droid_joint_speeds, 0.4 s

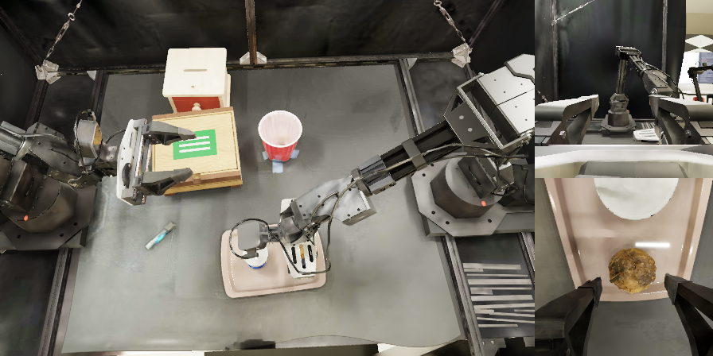R joints 17 17 15 1 58 13, -125 -89 55, -1 1 -100, 100 7 -1, 61. L joints -6 -13 69 -4 -74 3, -15 99 287, -2 -95 32, -100 3 1, 62. Camera -319 -28 818, 43 0 -90, -3 -100 -1

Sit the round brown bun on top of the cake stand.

[0.00, 0.04, 0.03, 0.00, -0.08, 0.00, 0.00, 0.00, 0.00, 0.00, 0.00, 0.00, 0.00, 0.00]
